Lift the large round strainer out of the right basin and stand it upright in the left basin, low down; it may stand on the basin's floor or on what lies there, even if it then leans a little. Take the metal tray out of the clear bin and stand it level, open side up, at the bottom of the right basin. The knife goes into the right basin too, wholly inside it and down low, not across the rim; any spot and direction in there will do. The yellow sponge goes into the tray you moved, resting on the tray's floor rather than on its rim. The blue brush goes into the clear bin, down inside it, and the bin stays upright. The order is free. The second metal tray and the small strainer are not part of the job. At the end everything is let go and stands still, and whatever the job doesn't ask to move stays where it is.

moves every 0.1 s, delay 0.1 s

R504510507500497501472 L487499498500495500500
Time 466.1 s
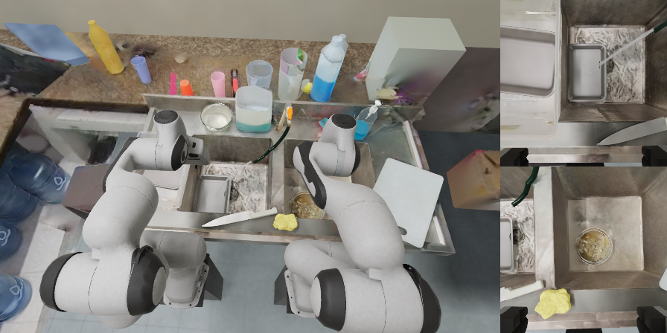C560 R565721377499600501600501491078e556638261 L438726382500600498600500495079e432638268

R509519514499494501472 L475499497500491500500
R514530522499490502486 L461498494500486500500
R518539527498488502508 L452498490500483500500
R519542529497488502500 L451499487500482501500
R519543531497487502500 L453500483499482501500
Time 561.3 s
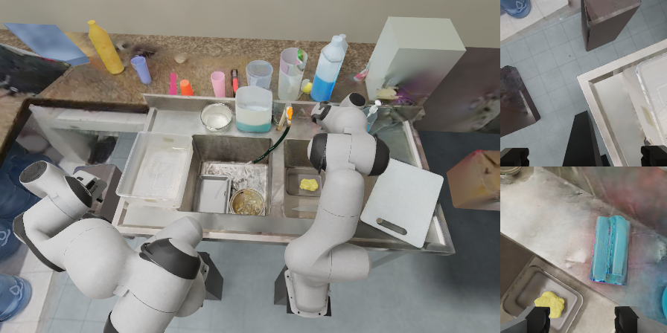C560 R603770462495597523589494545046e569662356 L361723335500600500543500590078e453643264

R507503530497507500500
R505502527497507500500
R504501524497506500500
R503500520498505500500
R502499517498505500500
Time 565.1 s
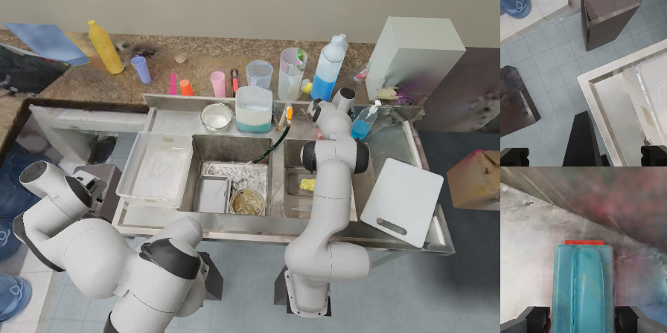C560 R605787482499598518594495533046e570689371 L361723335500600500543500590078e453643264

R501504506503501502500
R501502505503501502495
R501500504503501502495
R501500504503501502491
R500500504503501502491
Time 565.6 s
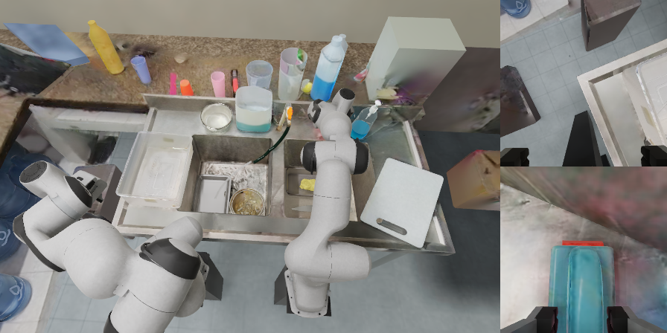C560 R605788483499598518594495533037e570691371 L361723335500600500543500590078e453643264

R501500503502501501491
R501501502502501501491
R500501501501501500495
R499500501501500500491
R499500500500500500491
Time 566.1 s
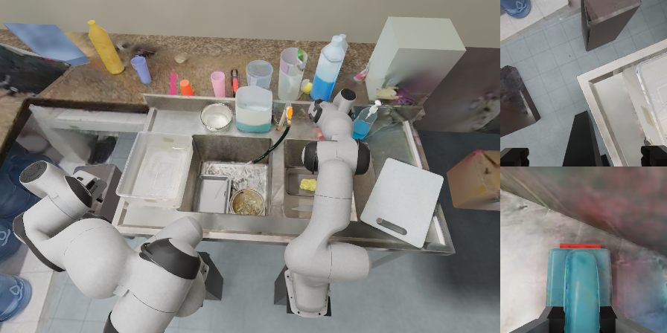C560 R606788483498598520595495532021e571691371 L361723335500600500543500590078e453643264

R499500500500500500495
R499500500500500500495
R499500500500500500495
R499500500500500500506
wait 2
R499491497
R499481495
R500467492
R500453488
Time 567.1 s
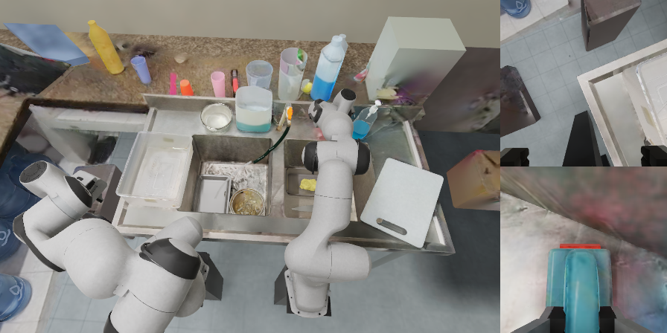C560 R606787484498598521595495531020e571690371 L361723335500600500543500590078e453643264

R499457487
R499468484
R498481483496499500500
R498491483495499500500
R498495484495499500500
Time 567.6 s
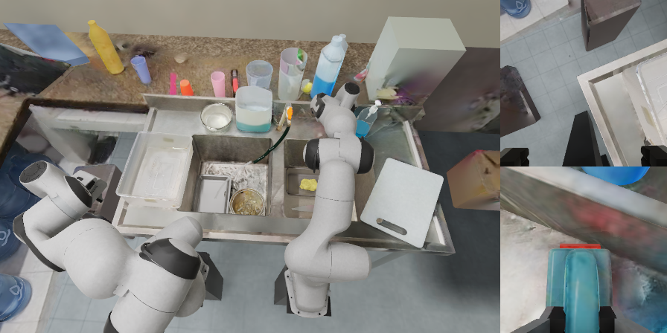C560 R606777485498597524595495531020e571684369 L361723335500600500543500590078e453643264

R498494485496499500500
R499493488497499499500
R499493490
R500495493
R500498496
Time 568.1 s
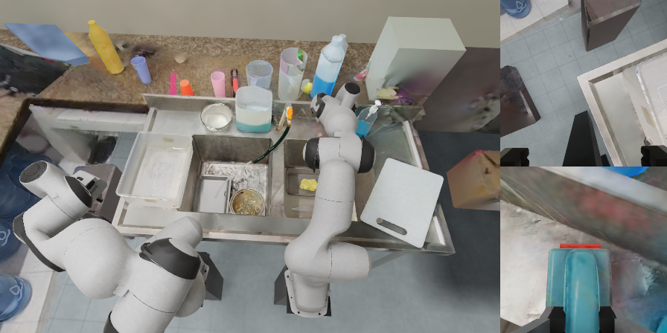C560 R606776482497598521595496531020e570682368 L361723335500600500543500590078e453643264

hold
R501503501
R501503503
R501502503
R501502504
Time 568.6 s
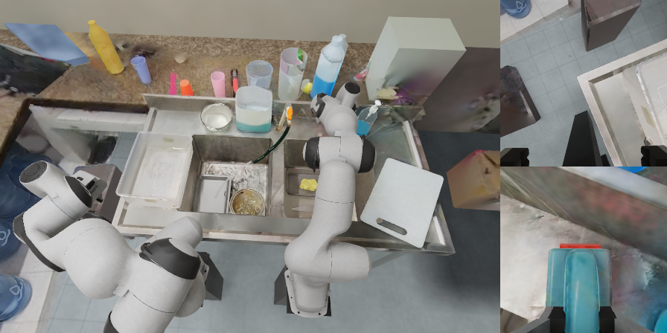C560 R606776480498598520595496532020e569679367 L361723335500600500543500590078e453643264

R501502504
R501502504
R501502504
R501502504
R493501492500499500500
R484500481500498500500
R476499469500497500500
R469496458501496500500
R465492451501496501500
R471489457501497502500
R470487455500497502500
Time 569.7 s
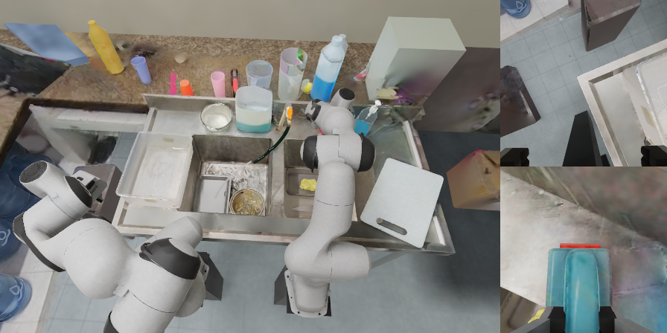C560 R599778473498598520593494536020e566673364 L361723335500600500543500590078e453643264

R470487454500497502500
R467488451501497501500
R470490457501497501500
R468489456501497501500
R466489456501497501500
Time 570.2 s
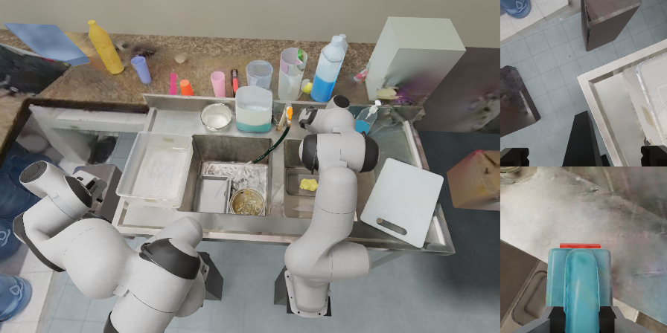C560 R590776460497598519592495540020e563663358 L361723335500600500543500590078e453643264

R463488454501497501500
R469488460501497501500
R467487461501497501500
R465487461501497501500
R462487459501496501500
